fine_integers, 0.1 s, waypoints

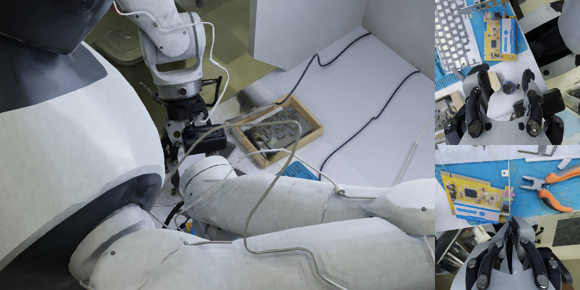R 197 -111 56, 8 0 -100, -18 -98 -2, 1. L 252 44 97, -27 -58 -77, -91 41 1, 52. Camera -112 -478 1087, 36 45 -81, 78 -62 0
19689,-11107,5650,-31167,2897,-1195,134,25208,4449,9682,13643,-21069,4776,5202

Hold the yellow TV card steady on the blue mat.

19230,-11584,5444,-31014,4542,-1205,0,24776,3406,8296,13554,-21234,4733,5241
